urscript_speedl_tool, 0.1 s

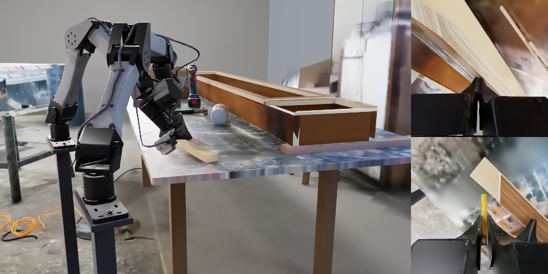R -126 243 1300, 15 90 40, 93 1 -37, 7. L -58 285 1228, 62 74 26, -78 57 25, 0. Camera 331, 0 23 97, 100 1 0

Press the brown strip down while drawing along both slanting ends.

speedl(in_tool([0.000, 0.000, 0.000, 0.00, 0.00, 0.00]), a=5) # right
rq_move(255) # right
speedl(in_tool([0.000, 0.000, 0.000, 0.00, 0.00, 0.00]), a=5) # left
rq_move(255) # left
